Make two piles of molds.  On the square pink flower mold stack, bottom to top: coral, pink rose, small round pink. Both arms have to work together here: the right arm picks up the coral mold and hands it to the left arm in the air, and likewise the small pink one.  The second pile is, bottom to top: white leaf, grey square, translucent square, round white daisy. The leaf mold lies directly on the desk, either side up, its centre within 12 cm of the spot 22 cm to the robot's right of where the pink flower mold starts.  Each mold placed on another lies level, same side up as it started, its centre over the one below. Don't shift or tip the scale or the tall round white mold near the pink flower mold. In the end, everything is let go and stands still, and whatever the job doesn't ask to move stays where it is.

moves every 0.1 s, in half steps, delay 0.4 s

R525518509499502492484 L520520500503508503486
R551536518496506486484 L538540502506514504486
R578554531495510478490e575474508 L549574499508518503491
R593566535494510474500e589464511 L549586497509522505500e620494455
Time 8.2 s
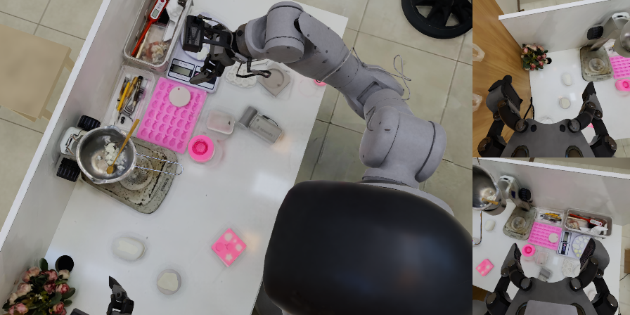C580 R474734352418557505508503600121e586747333 L426732214428559537547502588121e510741138

R606574542495512467500 L560594488507520501500e622480456
R611578543492512466500 L564590482504516500500
R610578541493512468500e575468488 L573582483504514500500
R613580542491512469500e579460491 L577572483505514502500
R615580543492512466500 L586564482504514500500
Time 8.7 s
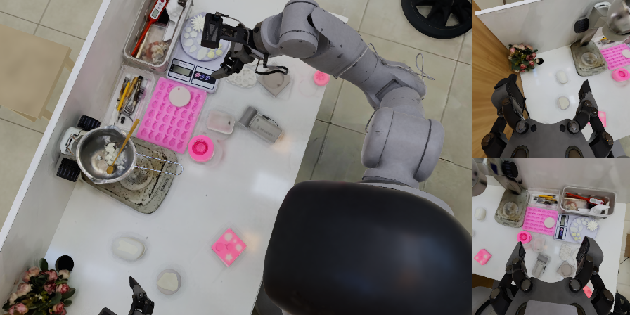C580 R490746357429570507515505599106e598743333 L435743216432551552561500579108e530741131

R615580543492514466500 L590558482504514500500
R612578540491514469500e553460493 L593546485505514502500
R612578540491512469500e554448499 L595540489504514500500
R617578542492512466500 L598530492504514500500
R615578541492512466500 L599522493505516502500
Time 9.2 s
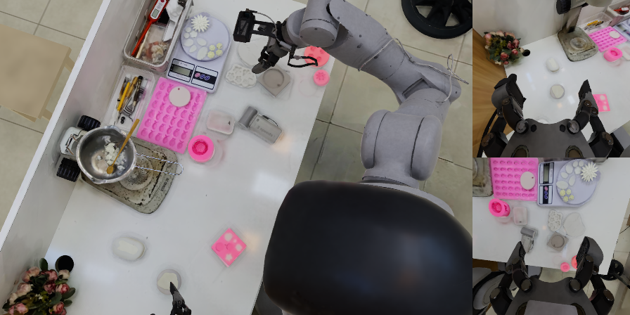C580 R518765367452587508526506596106e614736330 L454760213438545565572499569108e556731124

R612576540493512468500e527454513 L601514497508516503500
R609574537491512469500e523444523 L600510500507516501500
R601566534492510471500 L599524498505518502500
R586558529494508474500 L594536498506518504500
R561542522497506482500e502462525 L589548495505518502500
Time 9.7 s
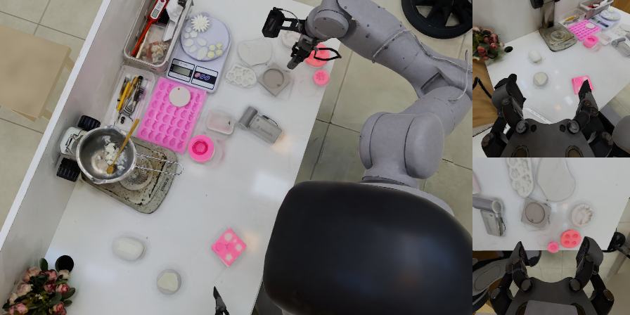C580 R545784377478597505538504592106e623728330 L477766212447538576582499558108e572716122

R544530517497504488500e501454528 L583550496506518500500
R527514508498500490500 L563540495504514500500
R512506502 L548532495503510501500
L525516498
Re501482508 L510508498
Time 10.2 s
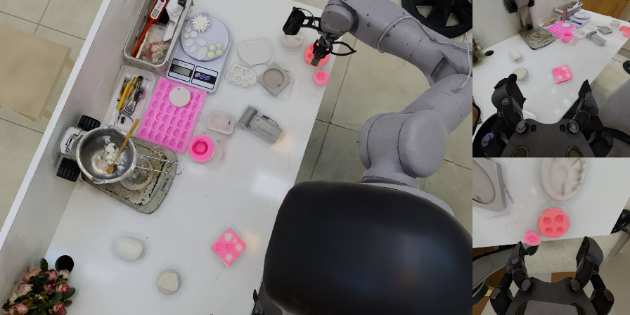C580 R565798385497600501546501589106e625719334 L500772212458530586590500544108e577705120

Re503482507
R503498503
hold
hold
hold
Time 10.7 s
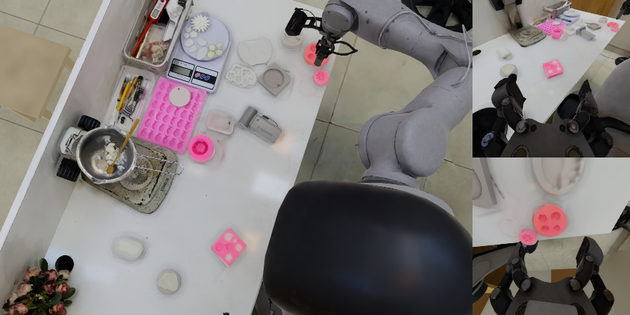C580 R568799385500600500545500589106e625715337 L508777212463528589592500539108e576705119

hold
hold
hold
hold
R487510501
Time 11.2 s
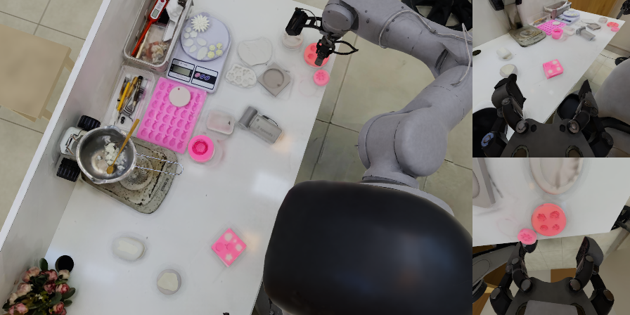C580 R568799385501600500545500589106e625714337 L508777212463528589592500539108e576704119

R476518499
R480530498
R487536499e483484522
R497536499e487482521
R504534498
R505530496
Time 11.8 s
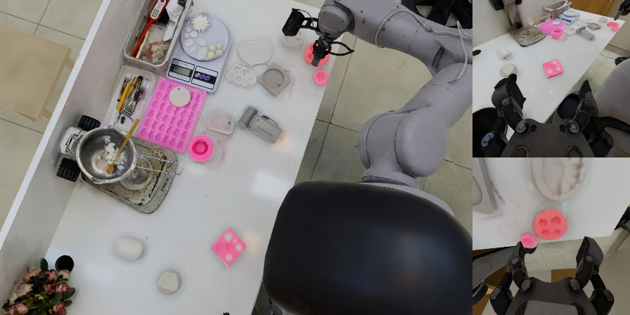C580 R565802385500600500546500589106e624714339 L508777212463528589592500539108e576704119

R501522497
R499512498500500500460
R499504498500500500460
R499502498500500500471
R502502499500500500489
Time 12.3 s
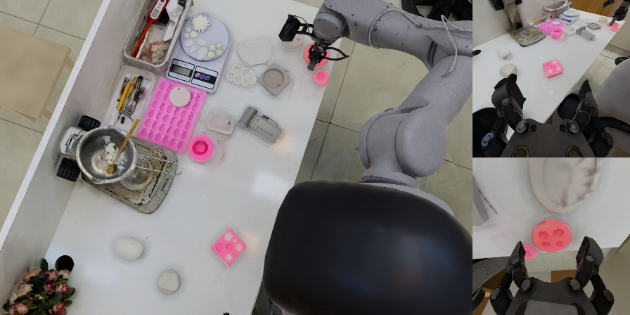C580 R564809385501600500546500589106e620712343 L508777212463528589592500539108e576704119

R502502499500500500489
R502502499500500500489
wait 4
R500484500
R500468500
R496440495498498501490
R494422492498494501490
R472422460497490503490
